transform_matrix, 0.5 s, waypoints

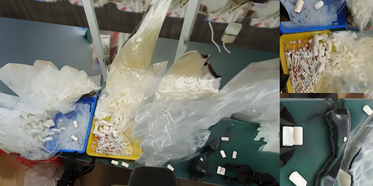R 209 -446 20, 27 59 -76, 92 -39 3, 45. L 270 328 116, 79 -23 -56, -29 -96 -2, 94. Camera 22 35 1252, 49 1 -87, 2 -100 0
right matrix: 0.279 0.922 0.269 0.209 0.712 -0.387 0.586 -0.446 0.644 0.028 -0.764 0.020; gripper: 0.045
left matrix: 0.535 -0.295 0.792 0.270 -0.180 -0.955 -0.234 0.328 0.826 -0.017 -0.564 0.116; gripper: 0.094

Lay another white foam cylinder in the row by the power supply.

right matrix: 0.279 0.922 0.269 0.206 0.712 -0.386 0.586 -0.453 0.644 0.028 -0.764 0.029; gripper: 0.050
